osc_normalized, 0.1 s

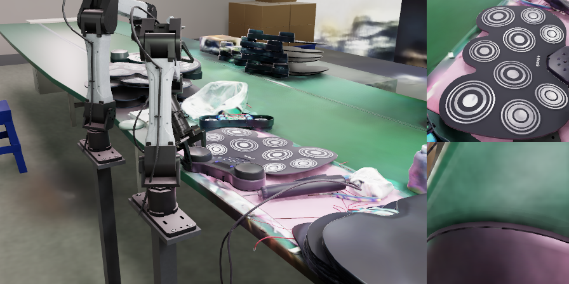R 203 -3 21, 23 -47 -86, 81 58 -10, 97. L 299 250 250, 45 -80 -41, -87 -50 1, 98. Camera -371 -1055 526, 48 80 -35, 86 -52 0

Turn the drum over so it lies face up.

[-0.024, 0.013, 0.041, -0.008, 0.006, 0.000, -1.00, 0.000, 0.000, 0.000, 0.000, 0.000, 0.000, -1.00]
